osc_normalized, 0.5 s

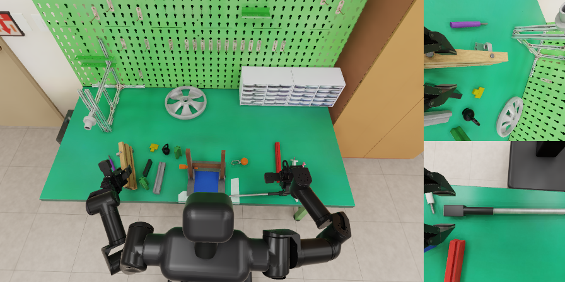R 413 -398 69, -3 1 -100, 100 8 -3, 48. L 473 481 140, 83 2 -55, 18 -95 24, 51. Camera -151 -29 1428, 54 2 -84, 4 -100 0

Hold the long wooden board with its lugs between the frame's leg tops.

[0.000, 0.003, -0.001, 0.000, 0.000, 0.000, 0.10, 0.004, 0.109, -0.032, -0.134, 0.028, 0.043, 0.05]
